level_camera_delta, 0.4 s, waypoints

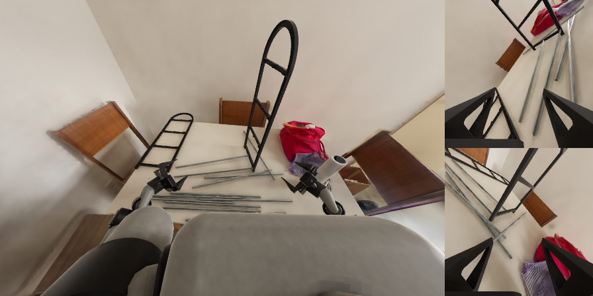R 318 478 317, -52 19 83, 62 -59 52, 89. L -185 481 324, 63 12 77, 48 71 -51, 89. Base. Camera 599, 1 72 69, 100 -2 0

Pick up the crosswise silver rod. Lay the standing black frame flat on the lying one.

R461510501499494501493 L522486516508508502500 B500500500
